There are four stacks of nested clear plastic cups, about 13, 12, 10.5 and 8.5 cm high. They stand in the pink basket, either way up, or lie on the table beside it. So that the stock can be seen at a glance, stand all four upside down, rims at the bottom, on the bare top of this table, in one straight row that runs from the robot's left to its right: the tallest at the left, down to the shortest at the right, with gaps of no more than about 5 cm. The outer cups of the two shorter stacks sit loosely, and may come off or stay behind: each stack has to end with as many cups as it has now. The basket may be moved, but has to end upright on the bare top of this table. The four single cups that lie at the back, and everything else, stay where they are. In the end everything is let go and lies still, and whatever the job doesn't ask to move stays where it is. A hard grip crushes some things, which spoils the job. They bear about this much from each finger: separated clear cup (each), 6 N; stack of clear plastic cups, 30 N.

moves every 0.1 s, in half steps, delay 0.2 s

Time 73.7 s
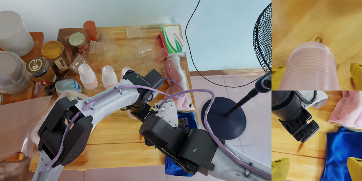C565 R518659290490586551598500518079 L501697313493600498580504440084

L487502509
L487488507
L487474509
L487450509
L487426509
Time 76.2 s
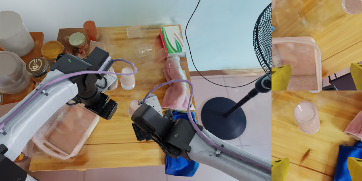C565 R508671299483588545592498538079 L464662307497600501588503453084

R458550554504482506500 L420430500527492490500
R462560551502486504500 L440438501525494492500
R464552547504488506500 L470448500522500494500
R465538543507492509500 L490462499518504497500
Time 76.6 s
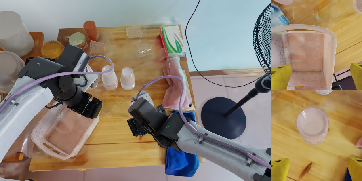C565 R504681305480588543589498545079 L454656307500600507591503459084

R469522539507494509500 L494468498516506499500
R473516532507496509500 L494468500516504499500
R478512528505498508500 L494466500516504499500
R480510526505498508500 L494468502516502499500
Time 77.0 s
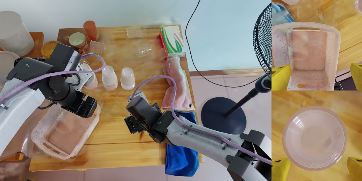C565 R501688309478587543588499547079 L453656307501600508591502459084

R484508523504500506500 L494474502514502499500
R484506523504500506500 L496486504508500501500
R486498519504500506500 L498498506
R487498519502500506500 L498502506
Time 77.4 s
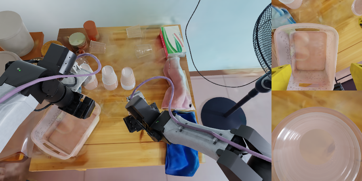C565 R500692310477587543588500547079 L453651306503599514590503458084

R486498521502500506500 L500502506
R486504521 L500502504
R487500519 L502502504
R487494517504498504500 L502502504
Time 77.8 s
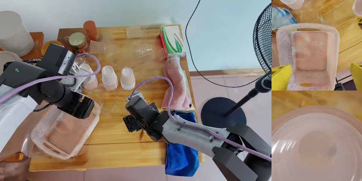C565 R499694311477587543588500547079 L452651306502599514591504458084

R487486517504498506500 L502502504
R489488517504500504500
R489488515
R489488515
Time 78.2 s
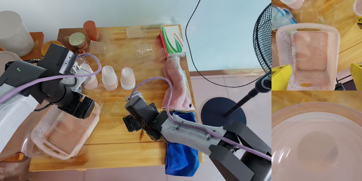C565 R499694311476587543588501547079 L453652307502599514590504458084

R491490513
R497494508
hold
hold
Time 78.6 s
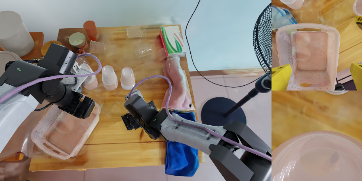C565 R498693313475586544588501547079 L453652307502599514590504458084

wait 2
R498502504
R497506508
R497504508
R498502506
hold
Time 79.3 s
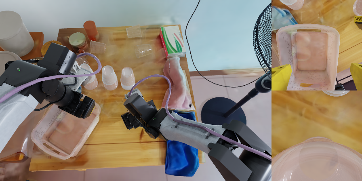C565 R498694314475586544588501547079 L453652307502599514590504458084

hold
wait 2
R498498500500498502495
R498498500500498502495
R498500500500500502495
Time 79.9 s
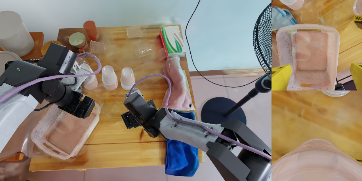C565 R498694314475586544588501547077 L453652307502599514590504458084

R500500498500500500495
R500500498500500500495
R500500498500500500495
R502500498500500500495
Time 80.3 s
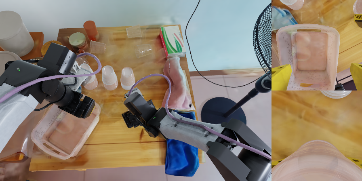C565 R497694315475586545588501548070 L453652307502599514591504458084

R502500498500500500495
R502500498500500500495
R502502498500500500495
R502502496500500500495
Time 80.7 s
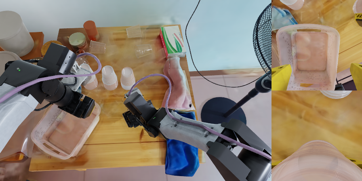C565 R497694315475586545588501548063 L453652307502599514591504458084

R502502496
R502502496
R502502496
R504488496
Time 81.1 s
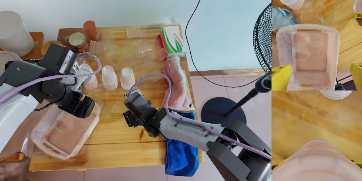C565 R497694315474586545588501548061 L453652307502599514591504458084

R506474496
R513454493
R519436488498498498500
R536428495500494500500
R550434502500490500500
R563456529498486498500
R564478547496482496500
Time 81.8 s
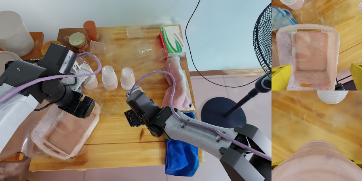C565 R501684315472585545587502549061 L453652307502599514591504458084

R550492546494482496500
R529496556496478498500
R509496567498474500500
R502504578498474500500
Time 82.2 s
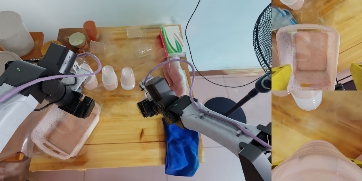C565 R512682323472586543586502552061 L453652307502599514591504458084

R496520579498478498500
R488530569498480498500
R476532556498482498500
R477526542496486498500
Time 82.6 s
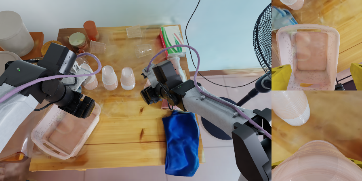C565 R513684337468585541581501559061 L453652307502599514591504458084

R484524531498490500500
R490522525498494500500
R493526519
R489522519
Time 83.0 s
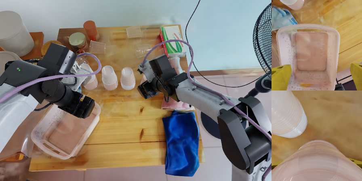C565 R510689341467586539578501563061 L453652307502599514591504458084

R490516521
R490510523
R488508523
R488510523
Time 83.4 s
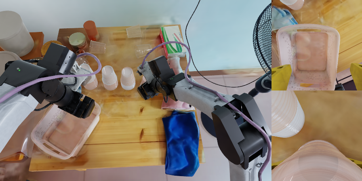C565 R510693342468587537577501563061 L453652307502599514591504458084

R490510521
R493506517
R495506512
R497506510
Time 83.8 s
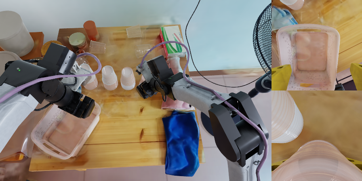C565 R509694344467586538577501564061 L453652307502599514591504458084

R497506510
R497506510
R499506508
R500506502
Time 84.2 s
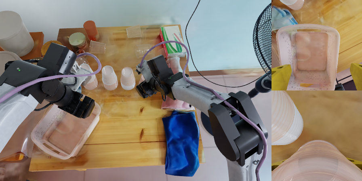C565 R508694345466586539577501564061 L453652307502599514591504458084

R502506498
R502506498
R502506498
R502504498
R502506496
R502506496
R502504496
R502504496
R502504496
R502504496498498498517
R502504496498498498517
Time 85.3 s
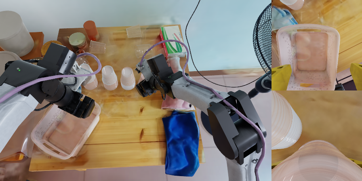C565 R508694346466586539577502564061 L453652307502599514591504458084

R502502498498498500511
R500496500
R502496500
R502496500
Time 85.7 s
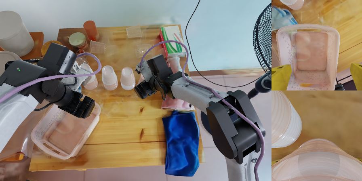C565 R508695345466586538576502565077 L453652307502599514591504458084

R504482496
R507470491
R513446485
R518424480
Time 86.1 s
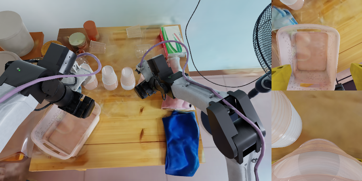C565 R508695345465586537576502565077 L453652307502599514591504458084

R520400476502502502500
R516382479506502504500
R518382470508502505500
R521390464506500504500
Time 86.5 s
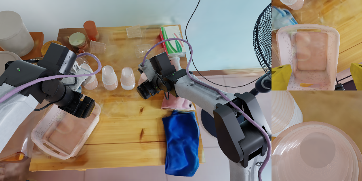C565 R511687342467588535576503564077 L453652307502599514591504458084

R530400451
R536408443
R526434454
R514454473
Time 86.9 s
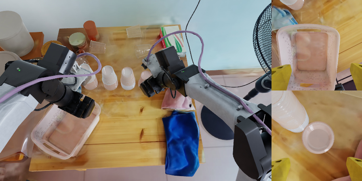C565 R515673337467587536577503564077 L453652307502599514591504458084

R503474488
R501484492
R502482494
R500480496506498502500
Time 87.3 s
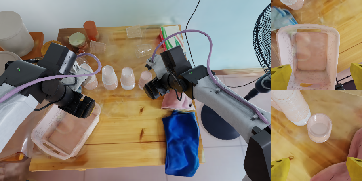C565 R517670334467587536577503564077 L453652307502599514591504458084

R500478498506498502500
R498476500508498503500
R498482502506500504500
R496492502
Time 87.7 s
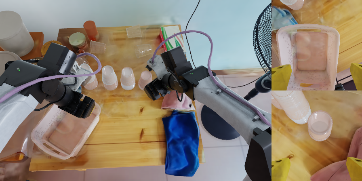C565 R517668333467587536576502564077 L453652307502599514591504458084

R494500504
R496502504
R496502504
R498504502
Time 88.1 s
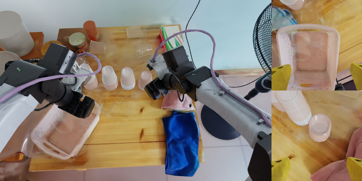C565 R517667333466586538576502565077 L453652307502599514591504458084

R498504500
R498504500
R500506500
R500506500
